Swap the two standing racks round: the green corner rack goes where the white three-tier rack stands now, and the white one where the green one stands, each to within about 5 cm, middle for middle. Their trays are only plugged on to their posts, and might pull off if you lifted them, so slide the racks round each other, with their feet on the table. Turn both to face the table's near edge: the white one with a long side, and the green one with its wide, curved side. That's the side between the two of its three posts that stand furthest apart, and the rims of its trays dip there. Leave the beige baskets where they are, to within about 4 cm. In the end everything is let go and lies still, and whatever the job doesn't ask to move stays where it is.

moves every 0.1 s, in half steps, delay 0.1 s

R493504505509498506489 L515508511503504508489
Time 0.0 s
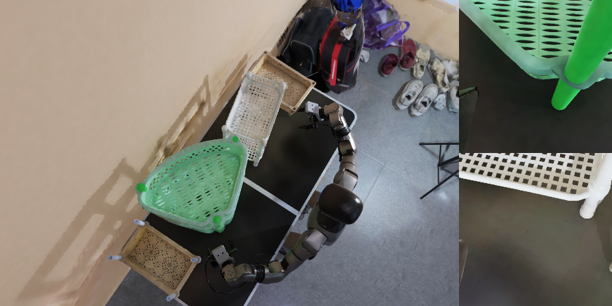C574 R578874395421561499507510599082e627858357 L485868258464557574588494548082e544857229

R489510508518496512489 L533516523503506515489
R483510514517504517494 L548516540511504519494
R480508517511514519500e502524486 L550506553518500519500
R480508517507518520500e502522486 L548504552519496516500
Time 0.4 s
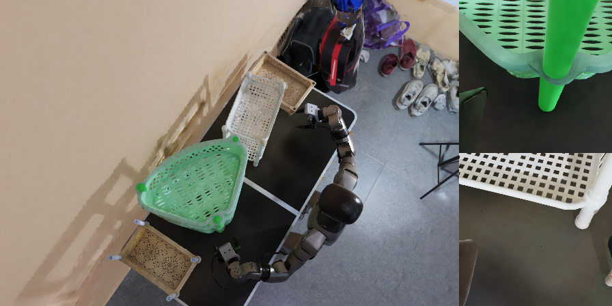C574 R576877397417555506509504600071e627862355 L493873264462550578589496546072e551865230

R476506512505516521500 L545502557518494515500e550550516
R475506513504516524500 L542502563518494515500
R479504515505518521500 L540504567519494513500
R479502515507518520500 L536504572516494513500
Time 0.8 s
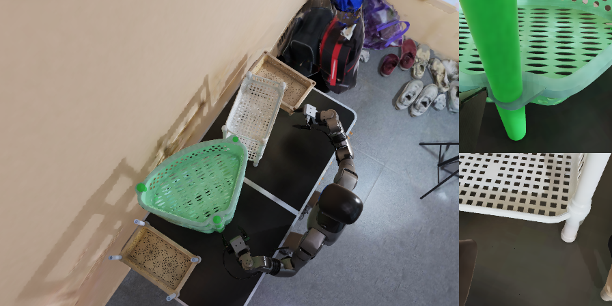C574 R572880399412545516520504598071e626866351 L501875274454537581586498551072e560874235

R478500513507518520500 L532504577515494511500
R479500512508518519500 L528504578512492511500
R480500514508520519500 L522502580510492510500
R482498513510520518500 L515498585508492511500
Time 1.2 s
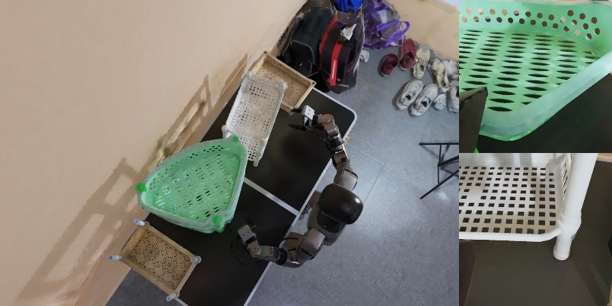C574 R568882401410534528532505595071e622872348 L505876287447527581583497556072e566881243

R482498513510518515500 L514496586508492511500
R482496510510518515500 L510496588509490509500
R481496511510518515500 L509494589507490510500
R481496508510518515500 L508494587506492508500
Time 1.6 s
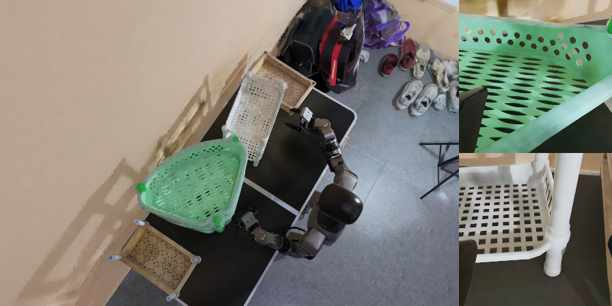C574 R565884403412525541543504590071e619876343 L506876301439519577578498562072e569883253

R481494508512518514500 L507496590505492507500
R488494504509510509500e485510486 L508496563503496505500e501500533
R486492505509510509500 L509496565502496503500
R488492501506506505500e490506492 L511494546e498498518
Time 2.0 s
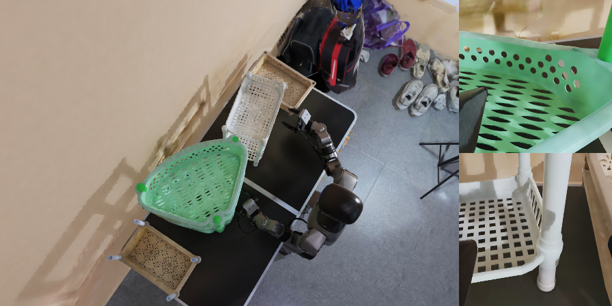C574 R564884405415518550551503586071e616878340 L505876311433517573574500568072e570883261

R486496500506508508500 L512492562504498502500
R487496499505504504500e490504492 L511492544e497498517
R488494496e492502496 L511492534e495498506
R489494495e496500498 L511494519e491500491
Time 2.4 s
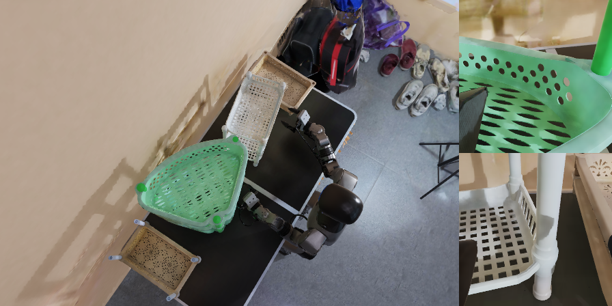C574 R563884406417515554555503583071e614879339 L505876317431517570571501570072e569883264

R486496498505506507500 L516490547504500502500
R485494496505504507500e489504491 L515490546e497498520
R487492495505502504500e494502495 L515490536e494498509
R487494499505504504500 L513490540502500503500
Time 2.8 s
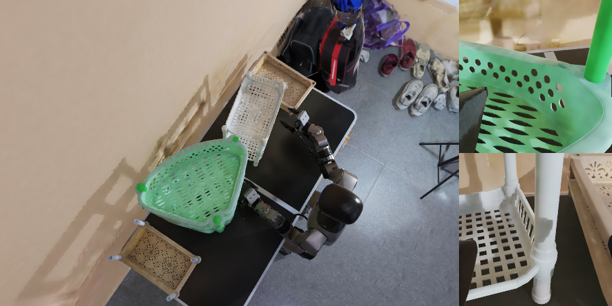C574 R562884406419513558558503581071e613880338 L505876320429516568569502572072e568883265

R485494496505502504500e491502494 L517488542e496496515
R485494493e492502496 L516490533506504501500e493498507
R484494494505502504500 L515490536504502502500
R485494496e491502494 L515488536e495496513
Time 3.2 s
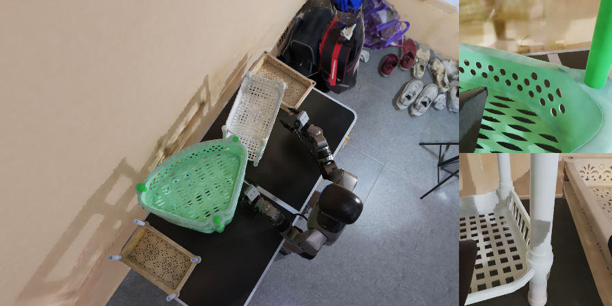C574 R562885407421511560561502579071e612880337 L505876324427516567568502574072e566882266

R485494496505502504500 L517488542504500499500
R485494496504502502500 L516490537
R484494494e492502496 L515490531e496496512
R485494493e496500498 L514490520e492498499
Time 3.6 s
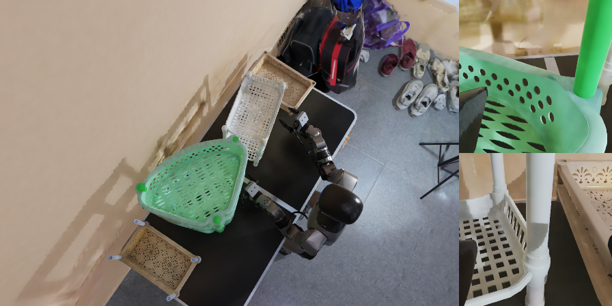C574 R562885407423509564564502577071e611880336 L505876327425516565566501575072e565882268

R484494491503498505500 L518488529504504502500
R484494491e492502496 L518488529506504501500e496498508
R483494493503500505500 L519488533506504501500
R484492494 L519486533506502501500
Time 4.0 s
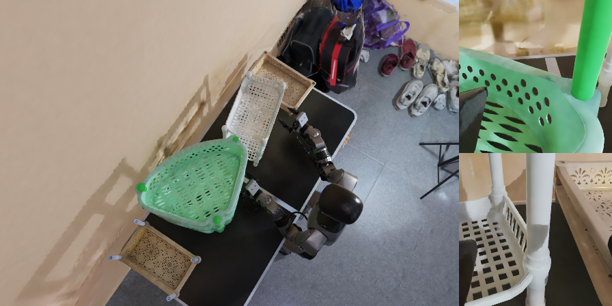C574 R561885407424508565565503576071e611880335 L506876329425516564565502576072e564881268

R485494493e495500496 L516486530e496496512
R487494495504500502500 L518486529
R485494493e495500496 L517488525503506500500e495496506
R483494493 L517488527
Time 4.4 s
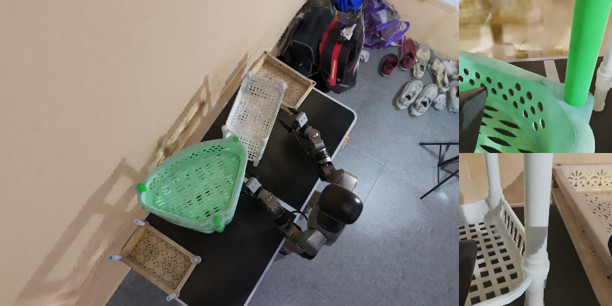C574 R561885408426507566567502574071e610881335 L506875331423515562563502577072e563881269

R483492493504500502500 L519488531503504500500
R483494493e492502496 L518492526e498496511
R483494493 L517490527
R481492491504498502500 L516486526504504502500
